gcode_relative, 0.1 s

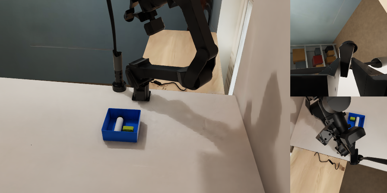R -51 -30 306, -65 -58 -49, 27 43 -86, 14. Camera 823 89 581, -82 -7 -57, -9 100 0

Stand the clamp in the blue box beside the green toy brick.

G91 G1 X8.1 Y-0.7 Z2.9 A-0.6 B1.8 C7.8 S0.0
